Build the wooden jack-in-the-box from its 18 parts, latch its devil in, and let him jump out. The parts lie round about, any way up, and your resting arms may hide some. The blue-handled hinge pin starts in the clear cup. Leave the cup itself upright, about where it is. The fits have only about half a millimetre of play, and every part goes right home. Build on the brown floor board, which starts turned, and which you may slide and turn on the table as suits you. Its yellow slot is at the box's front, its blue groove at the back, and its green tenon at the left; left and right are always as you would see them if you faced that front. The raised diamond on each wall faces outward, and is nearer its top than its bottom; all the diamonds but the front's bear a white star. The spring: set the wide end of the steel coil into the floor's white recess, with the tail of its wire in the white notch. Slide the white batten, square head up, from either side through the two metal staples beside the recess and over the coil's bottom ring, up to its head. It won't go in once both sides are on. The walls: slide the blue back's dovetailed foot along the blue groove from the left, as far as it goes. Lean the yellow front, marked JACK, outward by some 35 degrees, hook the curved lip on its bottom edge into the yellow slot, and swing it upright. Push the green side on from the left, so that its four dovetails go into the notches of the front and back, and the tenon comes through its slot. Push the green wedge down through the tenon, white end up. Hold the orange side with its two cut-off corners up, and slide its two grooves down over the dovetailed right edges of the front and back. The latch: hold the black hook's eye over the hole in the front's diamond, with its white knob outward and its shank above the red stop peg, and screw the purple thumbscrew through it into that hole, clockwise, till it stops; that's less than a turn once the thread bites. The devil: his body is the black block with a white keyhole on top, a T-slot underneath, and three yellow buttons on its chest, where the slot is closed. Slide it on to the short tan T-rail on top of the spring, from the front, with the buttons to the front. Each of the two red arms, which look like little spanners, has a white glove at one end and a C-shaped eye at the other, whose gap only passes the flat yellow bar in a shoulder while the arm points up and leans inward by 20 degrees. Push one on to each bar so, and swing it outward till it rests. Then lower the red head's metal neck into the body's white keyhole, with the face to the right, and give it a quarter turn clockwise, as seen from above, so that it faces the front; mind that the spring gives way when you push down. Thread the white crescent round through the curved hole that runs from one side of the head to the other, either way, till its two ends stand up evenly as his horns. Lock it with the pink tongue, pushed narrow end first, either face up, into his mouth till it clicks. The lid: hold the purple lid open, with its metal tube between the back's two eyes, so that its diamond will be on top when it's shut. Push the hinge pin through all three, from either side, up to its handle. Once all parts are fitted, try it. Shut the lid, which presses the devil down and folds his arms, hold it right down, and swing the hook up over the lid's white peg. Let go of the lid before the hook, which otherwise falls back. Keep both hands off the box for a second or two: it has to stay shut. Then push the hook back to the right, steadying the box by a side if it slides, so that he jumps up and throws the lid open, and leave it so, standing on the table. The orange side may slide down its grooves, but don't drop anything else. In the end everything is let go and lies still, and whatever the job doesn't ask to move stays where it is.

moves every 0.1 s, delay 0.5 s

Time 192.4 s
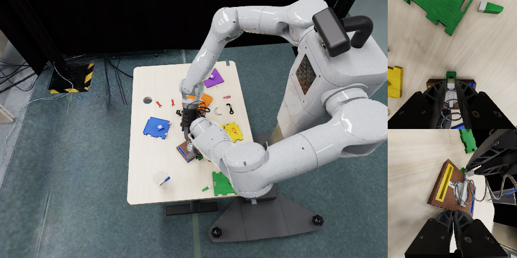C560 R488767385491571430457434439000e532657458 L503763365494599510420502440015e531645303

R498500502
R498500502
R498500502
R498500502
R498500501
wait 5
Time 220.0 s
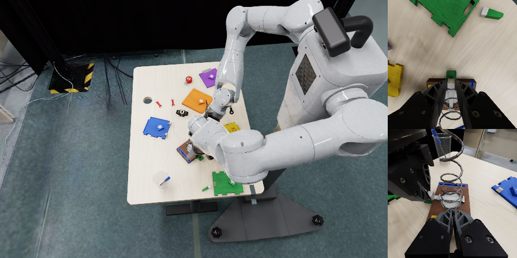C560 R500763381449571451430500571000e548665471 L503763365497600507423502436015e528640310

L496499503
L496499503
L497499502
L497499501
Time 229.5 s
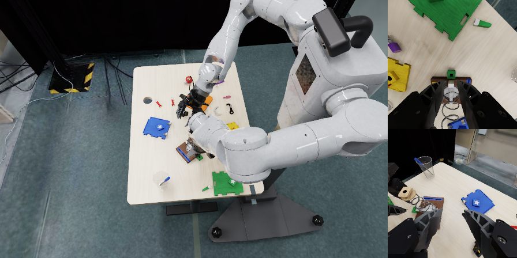C560 R482741397450576458434498575048e551651480 L504756364497600506423502436022e528634308

R485507506501506496500e492506488
R494503502501502498500e497503495
hold
hold
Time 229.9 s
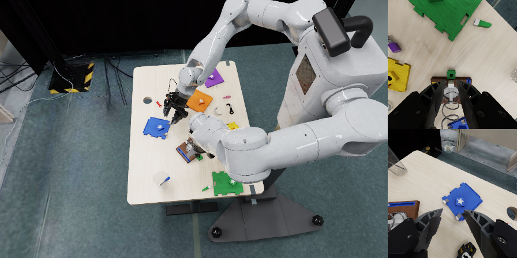C560 R465751405454584471445499583048e543655472 L504756364497600506423502436022e528634308

hold
hold
hold
hold
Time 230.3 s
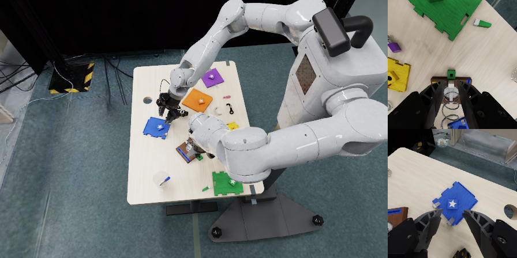C560 R460753408457587475450500587048e540658467 L504756364497600506423502436022e528634308

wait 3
R498506498
R495512497
R494517495
R494518496
R496516497
R497511499
R498509499
R497508498
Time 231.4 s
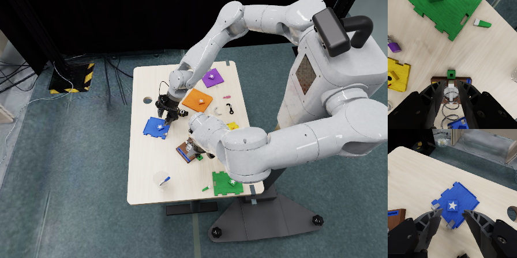C560 R458756407457587475450500587048e539659465 L504756364497600506423502436022e528634308

R498508498
R498506499
R499505500
R499505499
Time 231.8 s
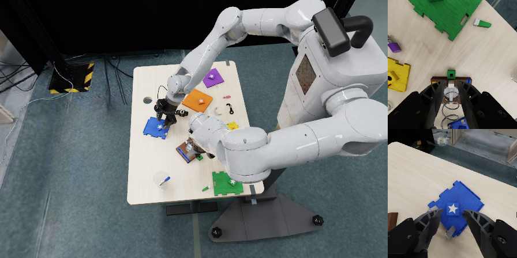C560 R456761405457587475450500587048e537662461 L504756364497600506423502436022e528634308

R499506499
R499506499
R499504500
R500502500500500500460
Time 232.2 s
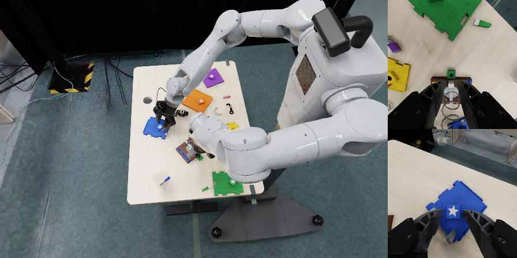C560 R455764405457587475450500587048e536663458 L504756364497600506423502436022e528634308

R500501500499500500460
R501501501500500500466
R501501501500500500471
R501501501500500500471
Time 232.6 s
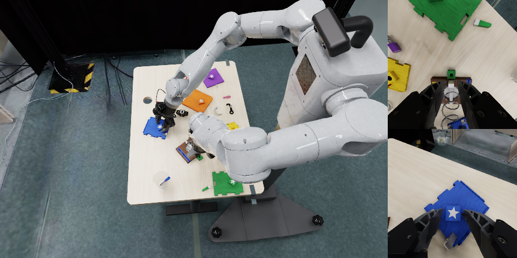C560 R455765404457587475450500587048e536664457 L504756364497600506423502436022e528634308

R501501501500500499471
hold
hold
hold
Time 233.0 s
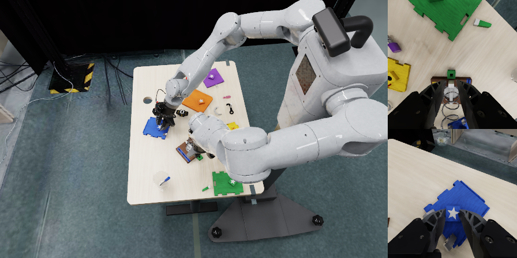C560 R454765404457587475450500587030e536664456 L504756364497600506423502436022e528634308

hold
hold
hold
hold
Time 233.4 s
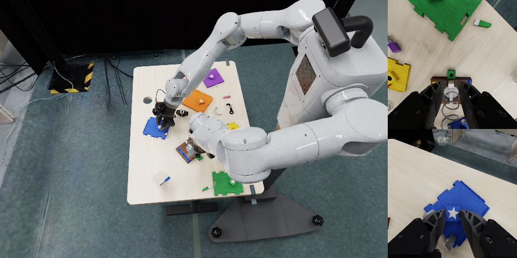C560 R454765404457587475450500587030e535664456 L503756364497600506423502436022e528634308

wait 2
L501499500501497500500
L502497500502495500500
L504493498505491501500
L504490497507488501500
R501496501 L506488496507485501500
R501492501 L506486497508484501500
R499480501 L508486497509484500500
R497468500 L507487496509484500500
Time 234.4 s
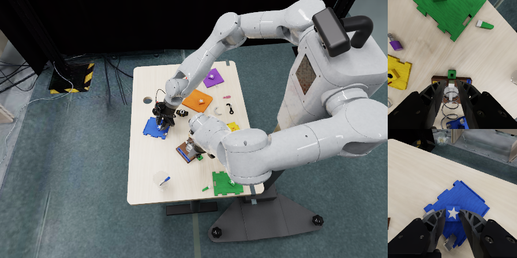C560 R454765404457587475450501587030e535664456 L504755364496600509427503432022e529634306

R495460502498499501490 L507488497508485499500
R496458504497499500490 L506489497508487499500
R496463505 L504490498506490499500
R496463505498499501490 L505491498506490499500
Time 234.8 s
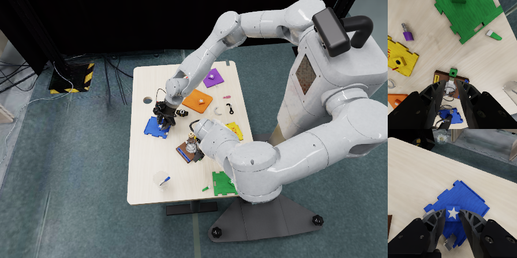C560 R456764405459588475450501587030e536663458 L506751362491598518443510418022e532632296

R498461506498498500490 L504491499506490499500
R497457508498498500490 L505492497506490498500
R497457507498498500490 L504491498507490498500
R497458507498499500490 L505491498507489498500
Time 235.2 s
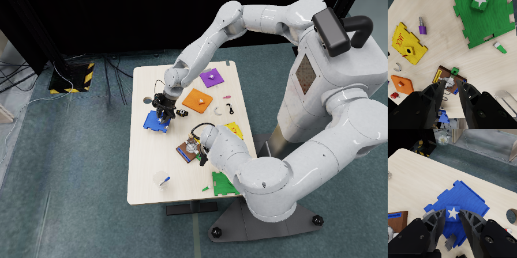C560 R456752407460588474449503586030e537657465 L508746361488595527461520410022e537632286

R497458508498499500490 L505491498507489498500
R504459504497497499490 L507490497508488497500
R510460502496496497490 L507489497509487497500
R507471500497497498490e504480508 L505493498507491498500
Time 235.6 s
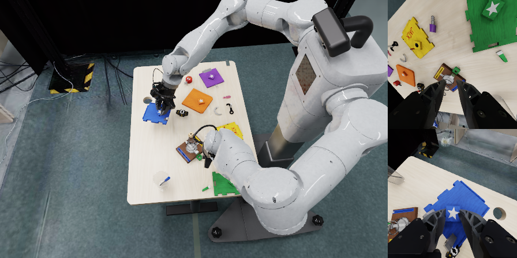C560 R458738410464589472447505585030e539650470 L509742360485593533474529408022e541632280

R513481495496496498490e504482507 L505493498506492497500
R526488490495494495490 L505491498508490496500
R525490490496495495490 L505492498507491497500
R525493488496495495490 L505493498506491497500
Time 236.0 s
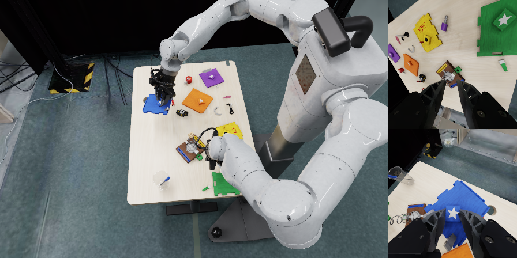C560 R461724413469590468445510583030e542644475 L511738359481589541491540409022e547633273

R530496486494493494490 L505492499507491497500
R532497486494493494490e506491505 L505491498508491497500
R532498487494494494490e505490505 L505492497508490496500
R532496485494493495490 L505492497508490496500
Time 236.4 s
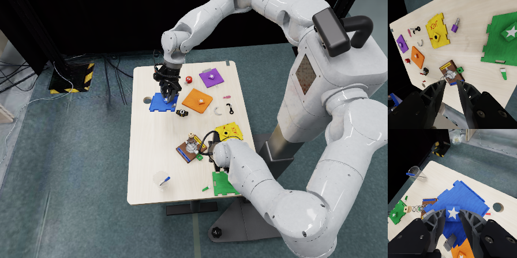C560 R469718410477589461441519578030e545639478 L513735358479586547505549413022e553634268

R532497486494493495490 L505491498508491496500
R532497485493494494490 L506491498508491495500
R532498485493494494490 L505491498508491495500
R533498485493494494490 L505492497508491496500
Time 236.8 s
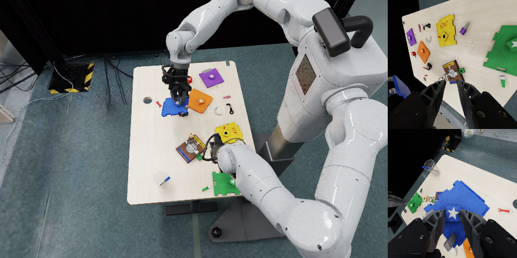C560 R482718405490588453437531571030e547637480 L514732358476582552518557420022e559634263

R533498485493494495490e503495502 L504492497508492496500
R533499485492494495490e502494502 L505492497508492495500
R533498486492493495490 L505491498508492495500
R530499482493494495490 L506491498509492494500
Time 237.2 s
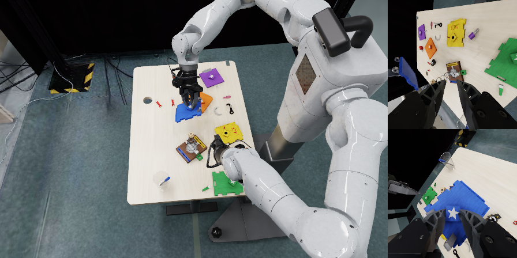C560 R496717399503583445434543561030e549636482 L516728357474577558532564430022e566635259

R529500478493494495490 L505491498509491494500
R527500477493494495490 L504492497508492495500
R519501478494496496490 L504493498507494496500
R512501479495497497490 L504495498506495496500
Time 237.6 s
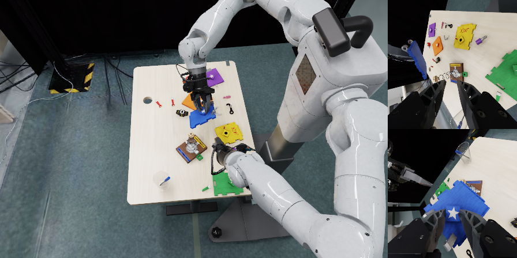C560 R510717393516576437434556550030e550635483 L517724356471572563544569442022e573636256

R509501481496497498490 L504496499505496496500
R507500485497498499490 L503496499503497497500
R505500487497498500490 L502497499503497498500
R503499490 L501498499502498499500
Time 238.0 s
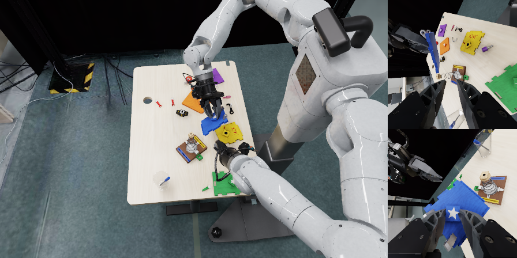C560 R521718386526568432435565540030e549637482 L519721355469566568555571456022e579636254

R502499492498499500490 L502499499502499498500
R501498492 L503499500
R501498492498499500490e494497495 L501499499501498499500
R500498492e494497495
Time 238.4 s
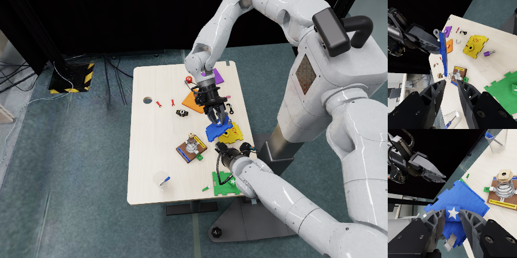C560 R524719379531564430437569535030e546639479 L520719354468563571560571464022e582636254

R500499494 L502499499502499499500
R500498493498499500490 L502499499
R500498494 L501500499501499498500
R499499496
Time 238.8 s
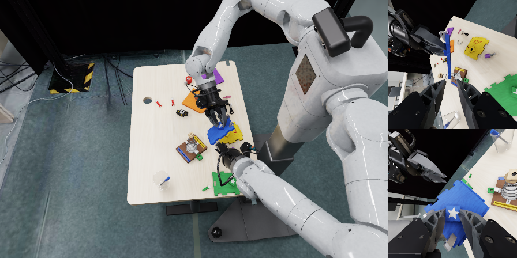C560 R526719377532563429437570533030e544640478 L520718354467562571562571466022e583636253

R499498498
R499498498
R499498498
R499498498
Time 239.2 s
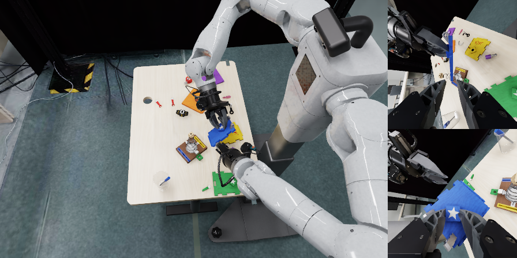C560 R526719375533561428437571532030e543639477 L521718354467561572563571468022e584636253

R499498498
R499498498
R500498498
R500498498
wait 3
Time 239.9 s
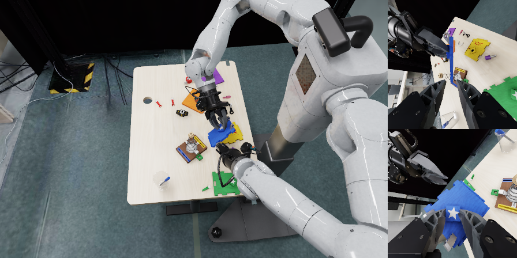C560 R526719375533561428437571531030e542640476 L521718354468561572564571469022e584636253

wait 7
L497506505
L494510510
L497509509
L498507507499500500500
L497507507
L497506508
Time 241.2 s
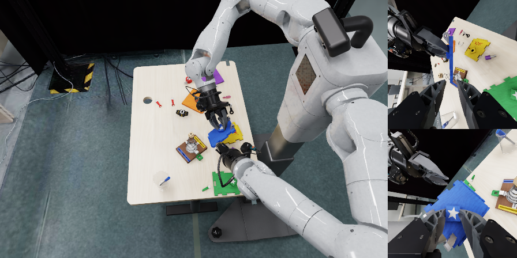C560 R526719374533561428437571531030e542640476 L520718354467561572564571469022e583637253

L498506506
L499505505
L500503503
L499502503
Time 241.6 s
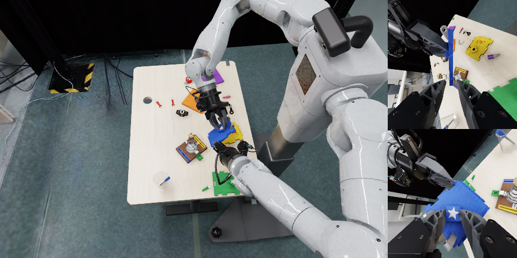C560 R526719374533561428437571531030e542640476 L518721357467562572564571469022e578638255

L499503504
L499504505
L499504505
L499502503500500500478
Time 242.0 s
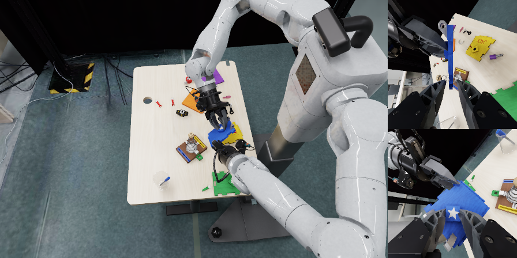C560 R526719374533561428437571531030e542640476 L518723359467562572564571469022e574638256

L500501501500500500478
L501500501500500500491
L501500501500500500493
L501500501500500500493
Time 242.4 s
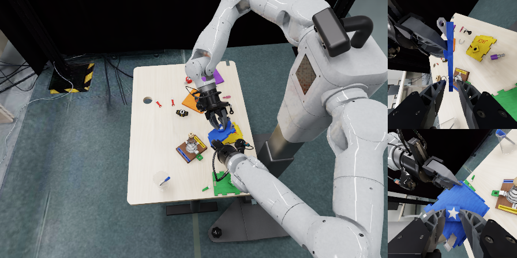C560 R526719374533561428437571531030e542640476 L517724361467562572564571469022e572639257

L501500501500500500493
hold
hold
hold
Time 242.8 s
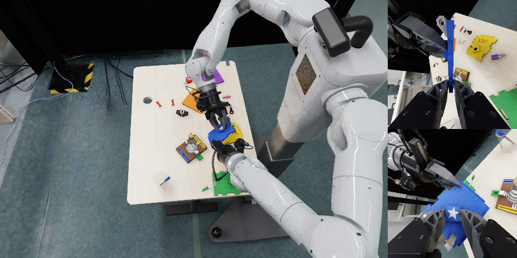C560 R526719374533561428437571531030e542640476 L517724361467562571564571469008e571639257

hold
R500500500500500500514
R500500500500500500510
R500500500500500500508
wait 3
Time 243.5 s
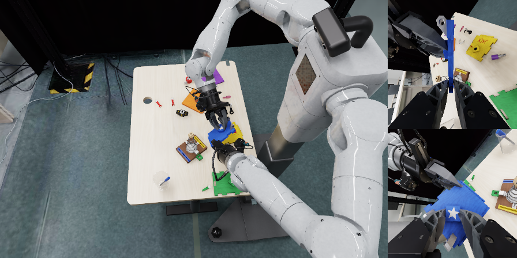C560 R526719374533561428437571531030e542640476 L517724361467562571564570469008e571639257

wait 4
R499498503
R498496506
R495492512 L499503498501498499493
R493488516 L498505497503496497493
R486490517502502502500 L498512494506492494493
R481494516503502504500 L496516491507489493493
